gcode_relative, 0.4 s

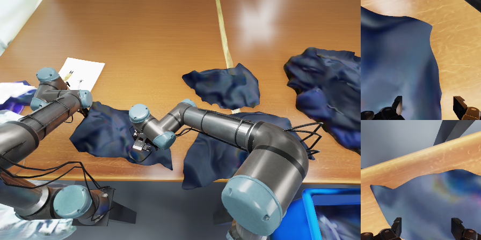R 275 124 117, 0 0 -100, 31 95 0, 77. L 462 532 115, 1 0 -100, 30 95 0, 78. Camera -100 -21 1004, 51 -1 -86, 1 -100 1

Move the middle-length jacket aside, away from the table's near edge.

T1 G91 G1 X-0.3 Y0.2 Z-12.4 A0.1 B0.0 C-0.3 S74.7
T2 G91 G1 X0.2 Y-0.9 Z-12.3 A0.0 B0.0 C0.0 S74.7
